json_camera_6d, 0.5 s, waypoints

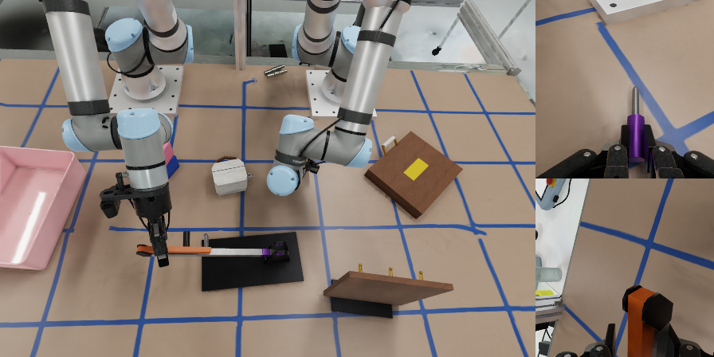R -239 178 673, 4 94 33, -36 -29 89, 44. L 122 -72 1004, 29 -27 92, 90 40 -17, 16. Camera 838, 6 -50 -86
{"right": {"position": [-0.239, 0.178, 0.673], "rotation": [-0.934, 0.153, -0.323, -0.355, -0.294, 0.887], "gripper": 0.044}, "left": {"position": [0.122, -0.072, 1.004], "rotation": [0.322, -0.877, -0.356, 0.901, 0.400, -0.170], "gripper": 0.016}}

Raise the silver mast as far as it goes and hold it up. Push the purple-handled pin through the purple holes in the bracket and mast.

{"right": {"position": [-0.128, 0.099, 0.568], "rotation": [-0.630, 0.247, -0.736, -0.772, -0.091, 0.629], "gripper": 0.044}, "left": {"position": [0.134, -0.083, 0.943], "rotation": [0.440, -0.837, -0.325, 0.835, 0.515, -0.194], "gripper": 0.000}}
